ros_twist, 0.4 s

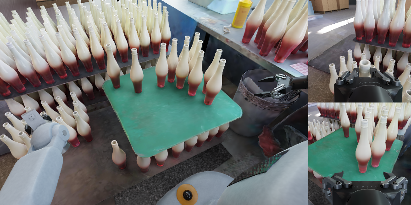R 304 -444 207, 75 32 -58, 39 -92 0, 102. L 770 421 113, 87 23 -44, 26 -96 0, 28. Camera 107 237 705, 56 -38 -74, -56 -83 0

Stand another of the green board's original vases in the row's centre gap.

right_twist: {linear: {x: 0.000, y: 0.000, z: 0.000}, angular: {x: 0.00, y: 0.00, z: 0.00}}
right_gripper: {position: 0.102}
left_twist: {linear: {x: 0.107, y: 0.037, z: -0.076}, angular: {x: 0.00, y: 0.00, z: 0.02}}
left_gripper: {position: 0.000}
